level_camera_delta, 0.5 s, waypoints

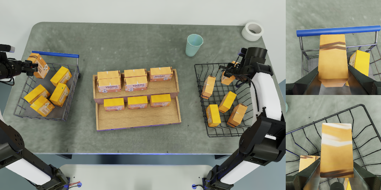R 423 735 462, 10 86 50, 95 7 -31, 33. L -441 691 462, 23 71 67, 97 -12 -20, 33. Camera 883, 3 90 43, 100 -3 0

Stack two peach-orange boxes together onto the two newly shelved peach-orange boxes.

R386456463462531540486 L569467483453451465486
